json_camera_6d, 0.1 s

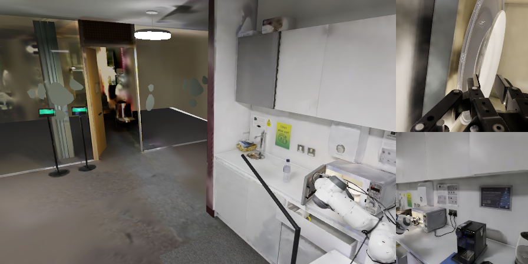R 1206 474 1902, 70 26 66, 27 -96 8, 27. Camera 1060, 0 -96 -27
{"arm": {"position": [1.206, 0.474, 1.902], "rotation": [-0.658, -0.120, 0.743, 0.271, -0.959, 0.085], "gripper": 0.027}}

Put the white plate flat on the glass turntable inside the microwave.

{"arm": {"position": [1.200, 0.475, 1.896], "rotation": [-0.657, -0.116, 0.745, 0.269, -0.959, 0.088], "gripper": 0.027}}
